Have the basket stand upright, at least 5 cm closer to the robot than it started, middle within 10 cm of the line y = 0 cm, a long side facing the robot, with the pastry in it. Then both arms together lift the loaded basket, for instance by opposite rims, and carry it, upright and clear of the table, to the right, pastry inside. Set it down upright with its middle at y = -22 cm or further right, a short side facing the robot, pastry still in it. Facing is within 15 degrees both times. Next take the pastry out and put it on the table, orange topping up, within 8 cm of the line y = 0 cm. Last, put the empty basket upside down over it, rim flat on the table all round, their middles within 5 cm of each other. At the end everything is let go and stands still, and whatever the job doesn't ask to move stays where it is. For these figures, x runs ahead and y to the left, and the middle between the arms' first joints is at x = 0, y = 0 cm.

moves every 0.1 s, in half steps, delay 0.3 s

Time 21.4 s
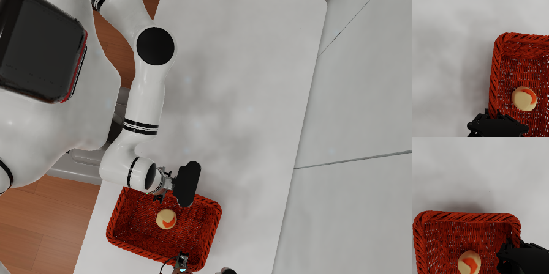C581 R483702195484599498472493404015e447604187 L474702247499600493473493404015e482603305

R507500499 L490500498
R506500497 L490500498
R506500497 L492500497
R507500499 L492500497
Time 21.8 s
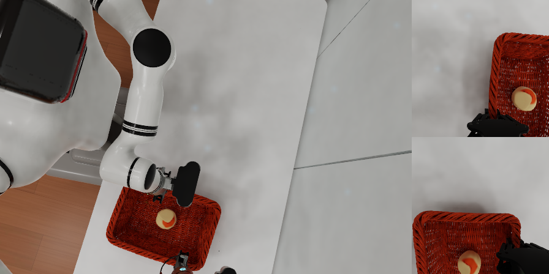C581 R483703195484599497473493404015e447605187 L473703247499600493473493404015e482602304

R507500499 L493500498
R504500499 L493500498
R504500499 L493500498
R506500500500500500540 L494498500500500503540
R506498500500500500540 L496498501501500501540
R503472503500500500540 L507472505501498499540
R501448504501500501521 L514442506500498497520
R499440523507516505507 L537422526495508497507e563438538
R490444543512534508500 L560418549490518498500e585436571
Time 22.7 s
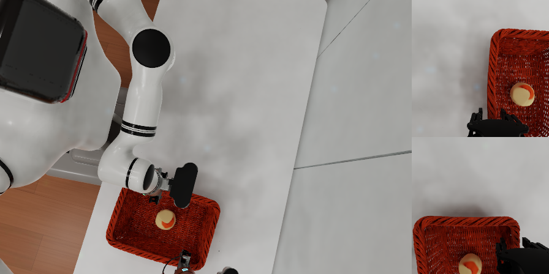C581 R484703195485599497473493404048e448604187 L470702247497600493472493404048e483601305

R481470557515538511500 L588442572486526499500
R475496560515540511500 L603470582483530499500
R471508566515540514500 L605484594485528498500
R468510569516540518500 L603484591483526496500
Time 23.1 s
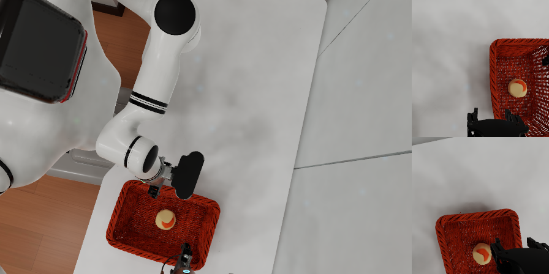C581 R484692201483598505458497409062e448601186 L475688254495599488460488409061e494592314

R472508562513530515500 L583490578487514498500e521508626
R473508554509522510500 L564494563494504500500e506510591
R483504532505510506500 L533498534
R491502511 L516500515
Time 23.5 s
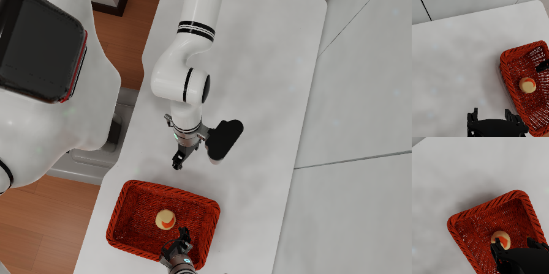C581 R480693214478595520433500426062e447604187 L492684270492597478439478424061e506590341

L505500503
L507502505
L507502505
L507502505
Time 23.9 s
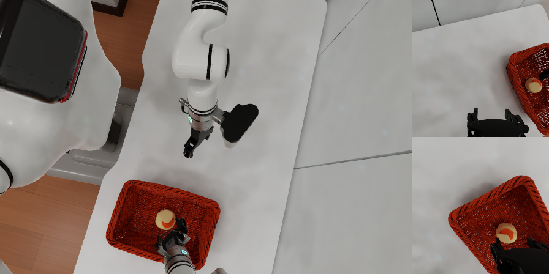C581 R477694219477594525428500430062e446606187 L497683276492597476438476426061e507591351

L505502503
L505500503
L503500503
hold
hold
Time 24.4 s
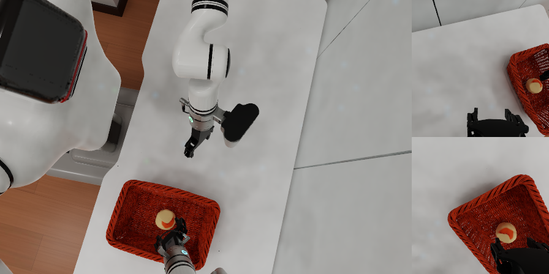C581 R477694219476594525428500430062e447606187 L498683276492597477438477425061e507591351

hold
R494510503497508497500
R491518505495516497500
R486526502493524495500
R486528502491530492500
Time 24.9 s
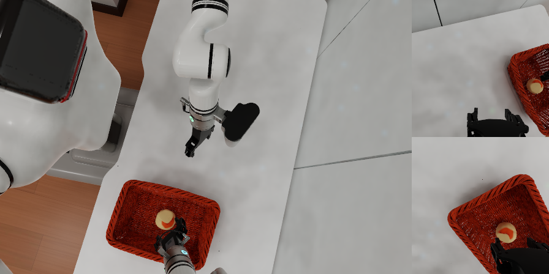C581 R477694220477594525428500431062e446607187 L498683276492597477438477425061e507591351

R484538503492526494500
R488544505495518497500
R491534505496512498500
R494528508
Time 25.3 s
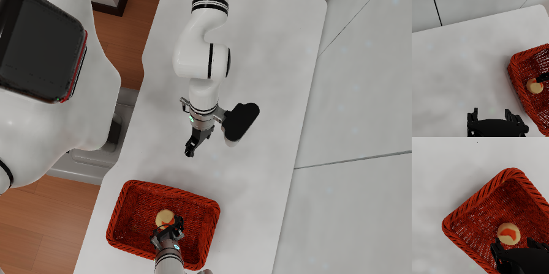C581 R475699221485596524416500445062e439609185 L498683276492597477438477425061e507591351

R497526505
R497524505
R497520503
R497516503
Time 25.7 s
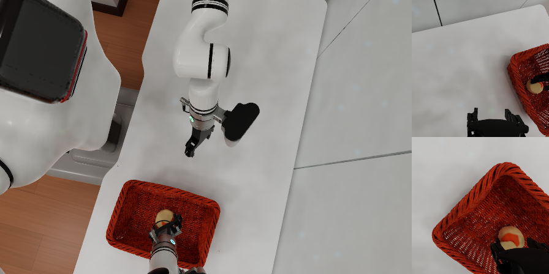C581 R473706222488597522413500451062e436613186 L498683276492597477438477425061e507591351

R497516503
R497516503
R497516503
R499510501
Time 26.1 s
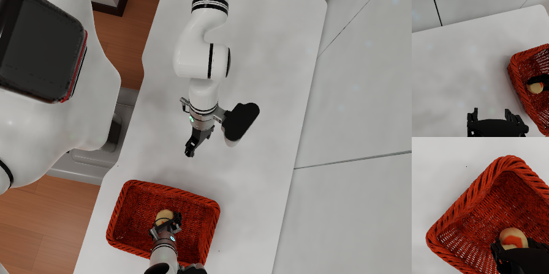C581 R473710223488597522413500452062e435615187 L498683276492597477438477425061e507591351

R500504500
hold
hold
hold
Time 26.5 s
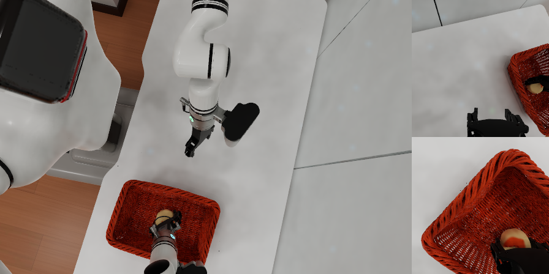C581 R472712224488597522413500452062e435616188 L498683276492597477438477425061e507591351

R499502499500500500475 L505498520496508498500
R499502499500500500475 L508494542493514498500
R499474499500500500484 L515492559490518498500
R500444500500500500488 L515490562485524498500
R505414506499500499488 L515492562485524498500
